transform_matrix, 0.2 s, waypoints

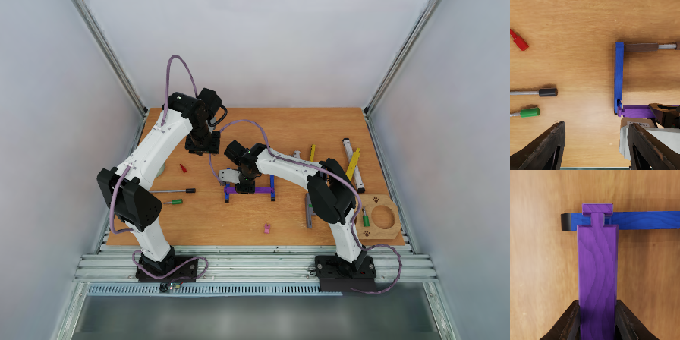R 272 57 68, 0 25 -97, 100 0 0, 22. L 334 162 227, 16 1 -99, -2 -100 -1, 46. Camera -107 4 858, 51 0 -86, 0 -100 0
right matrix: 0.003 1.000 0.003 0.272 0.968 -0.004 0.252 0.057 0.252 0.002 -0.968 0.068; gripper: 0.022
left matrix: 0.986 -0.024 0.163 0.334 -0.025 -1.000 0.006 0.162 0.162 -0.010 -0.987 0.227; gripper: 0.046

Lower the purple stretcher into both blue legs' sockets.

right matrix: -0.015 1.000 0.002 0.278 0.966 0.014 0.259 0.052 0.259 0.005 -0.966 0.064; gripper: 0.000
left matrix: 0.939 -0.032 0.342 0.293 -0.033 -0.999 -0.002 0.163 0.342 -0.009 -0.940 0.240
